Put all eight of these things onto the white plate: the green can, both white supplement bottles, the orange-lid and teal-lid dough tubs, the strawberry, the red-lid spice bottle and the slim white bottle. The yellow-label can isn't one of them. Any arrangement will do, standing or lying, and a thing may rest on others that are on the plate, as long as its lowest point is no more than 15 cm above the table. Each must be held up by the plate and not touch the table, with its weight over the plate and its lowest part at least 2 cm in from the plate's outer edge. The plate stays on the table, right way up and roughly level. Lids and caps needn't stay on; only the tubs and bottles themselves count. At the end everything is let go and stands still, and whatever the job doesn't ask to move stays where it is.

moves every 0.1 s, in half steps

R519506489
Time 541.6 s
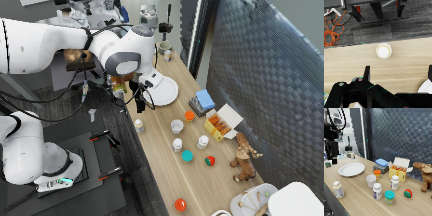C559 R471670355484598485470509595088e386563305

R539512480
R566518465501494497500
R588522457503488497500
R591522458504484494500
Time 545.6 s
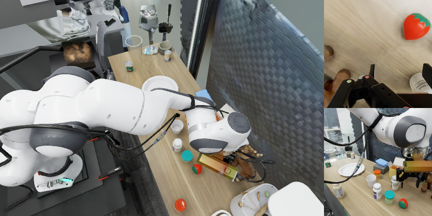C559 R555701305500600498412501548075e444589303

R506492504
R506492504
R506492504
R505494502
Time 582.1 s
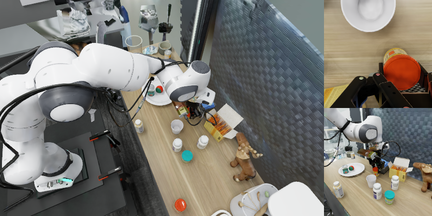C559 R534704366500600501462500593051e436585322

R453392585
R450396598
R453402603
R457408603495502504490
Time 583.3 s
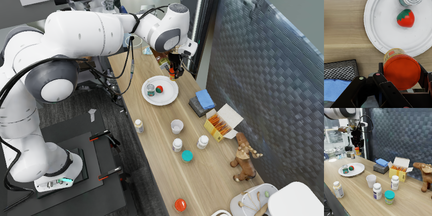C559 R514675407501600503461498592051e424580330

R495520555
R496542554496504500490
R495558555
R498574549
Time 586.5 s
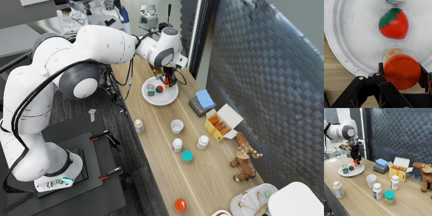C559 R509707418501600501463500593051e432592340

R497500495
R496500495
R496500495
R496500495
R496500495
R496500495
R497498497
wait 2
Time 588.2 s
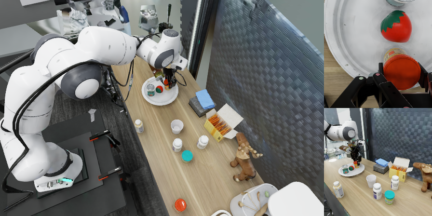C559 R509710417499600499463500593054e433593340

R510510508502500499515
R508506507502500499510
R503484503
R500462500498500501500
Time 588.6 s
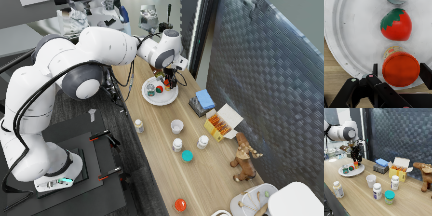C559 R509709417500600500463500593067e433593340

R501434493
R501410484
R508402470
R511404457
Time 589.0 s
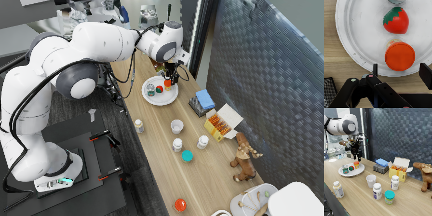C559 R511698415500600498464501593067e431590338

R517420441503500501500
R521436431503502501500
R521454420
R517468413503502503500
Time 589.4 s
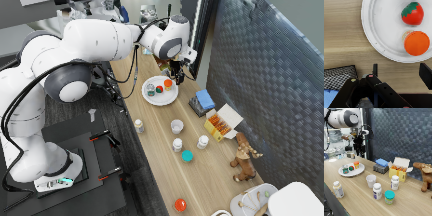C559 R518688406501600498466502594067e430585333

R513476417
R510484416503504503500
R511488414503504503500
R510492416503504503500
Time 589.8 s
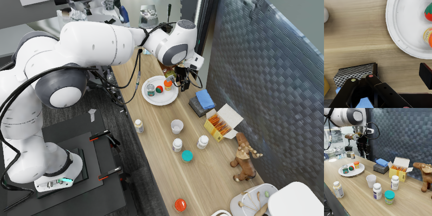C559 R523686393501600498468503595067e430583328

R512496415505504502511
R514498415505504502511
R515500418507504501509
R518502419507504501500
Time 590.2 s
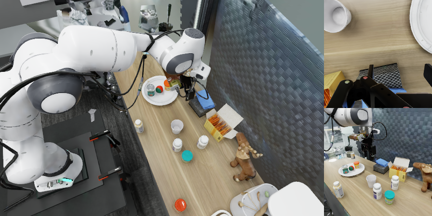C559 R528686380500600497471503596078e430581324

R521504417506504499500
R521504422508504498500
R523504421508504498500
R523504421508506498500
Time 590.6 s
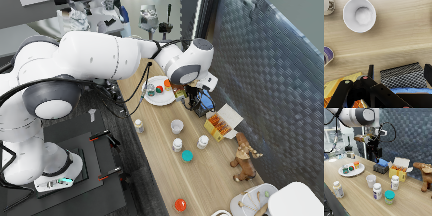C559 R533687366499600496474503596078e431581320

R525504425507506497500
R525504425507504497500
R527506424509504496500
R526506427509504496500
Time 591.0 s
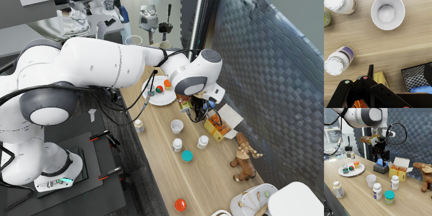C559 R538687353498600497477503597078e432581317

R529508425509504496500
R531510424507502497500
R533512428507502497500
R533514434507500497500
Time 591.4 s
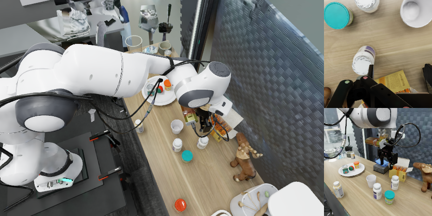C559 R542688340498600497479503598078e433581313

R532516446506500495500
R534516458506500495500
R531514468506500495500
R529512478506498495500
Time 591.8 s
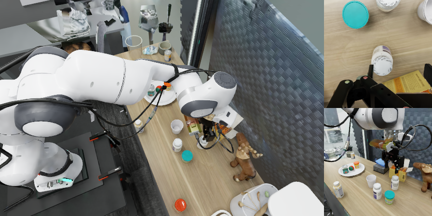C559 R544689331498600497480503598078e435582311

R526510490508498494500
R523512494508498494500
R522514494506500495500
R523516492507500497500
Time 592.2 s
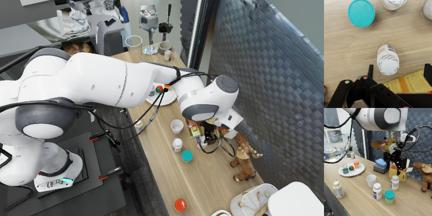C559 R545690329498600497480502598078e435582310

R523516492507498497500
R524516491506498495500
R524516491506498495500
R522512496506500495500
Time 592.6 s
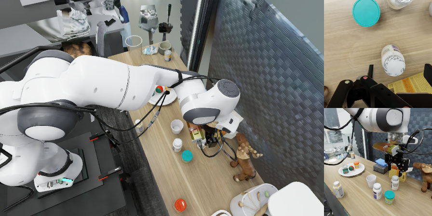C559 R546691326498600497480502598078e436583310

R521510502506500495500
R518506505506498495500
R519506507506498495500
R516506506506498495500
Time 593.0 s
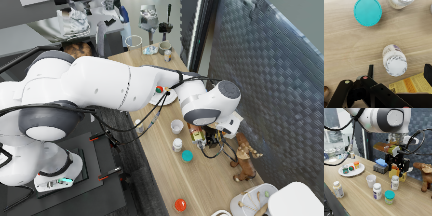C559 R547692326498600498480502598078e437583310

R516506506506500495500
R513506505
R510504502
R504502505
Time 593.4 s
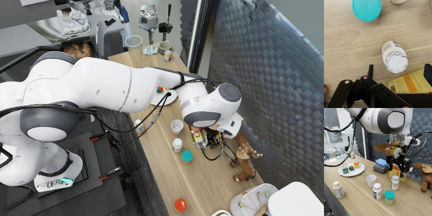C559 R548692326500600500480500598078e437584310

R502500504
hold
hold
hold
